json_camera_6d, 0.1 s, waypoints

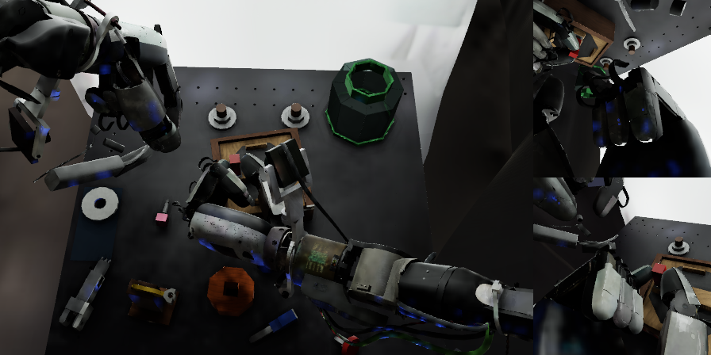R -40 -15 703, -4 -37 93, 99 -14 -1, 10, tips 41 88 64, 42 51 69, 23 74 2, 36 73 -13, 47 71 -29. L -109 -52 623, 72 58 39, -8 -49 87, 23, tips 34 -96 76, 32 -45 78, 25 -73 17, 41 -70 5, 56 -67 -8. Camera 701, 0 -46 -89
{"right": {"position": [-0.040, -0.015, 0.703], "rotation": [-0.134, -0.920, -0.368, 0.990, -0.141, -0.009], "gripper": 0.010, "thumb": [0.041, 0.088, 0.064], "index": [0.042, 0.051, 0.069], "middle": [0.023, 0.074, 0.002], "ring": [0.036, 0.073, -0.013], "little": [0.047, 0.071, -0.029]}, "left": {"position": [-0.109, -0.052, 0.623], "rotation": [-0.691, 0.655, 0.304, -0.081, -0.489, 0.868], "gripper": 0.023, "thumb": [0.034, -0.096, 0.076], "index": [0.032, -0.045, 0.078], "middle": [0.025, -0.073, 0.017], "ring": [0.041, -0.070, 0.005], "little": [0.056, -0.067, -0.008]}}

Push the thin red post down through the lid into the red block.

{"right": {"position": [-0.040, -0.012, 0.707], "rotation": [-0.140, -0.923, -0.359, 0.989, -0.144, -0.015], "gripper": 0.000, "thumb": [0.041, 0.089, 0.064], "index": [0.042, 0.051, 0.069], "middle": [0.023, 0.074, 0.002], "ring": [0.036, 0.073, -0.013], "little": [0.047, 0.071, -0.029]}, "left": {"position": [-0.109, -0.051, 0.624], "rotation": [-0.692, 0.655, 0.304, -0.081, -0.489, 0.868], "gripper": 0.027, "thumb": [0.034, -0.096, 0.076], "index": [0.032, -0.045, 0.078], "middle": [0.025, -0.073, 0.017], "ring": [0.041, -0.070, 0.005], "little": [0.056, -0.067, -0.008]}}
